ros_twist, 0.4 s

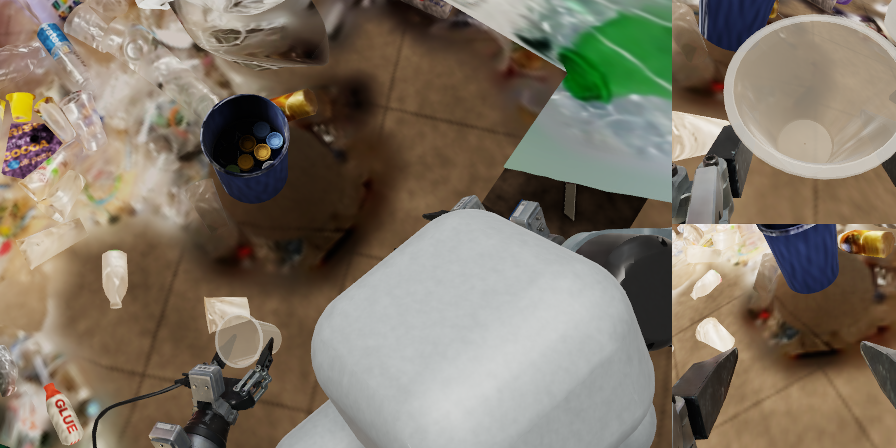R 250 -231 261, 73 33 -59, 21 -94 -26, 80. L 290 58 189, 47 -79 -39, -69 -60 40, 66. Camera 23 107 1484, 24 -20 -95, -64 -77 0

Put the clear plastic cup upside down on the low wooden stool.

right_twist: {linear: {x: 0.038, y: 0.114, z: 0.117}, angular: {x: 0.86, y: 0.24, z: -0.50}}
right_gripper: {position: 0.080}
left_twist: {linear: {x: 0.060, y: -0.077, z: 0.073}, angular: {x: -0.93, y: 0.30, z: 0.31}}
left_gripper: {position: 0.063}
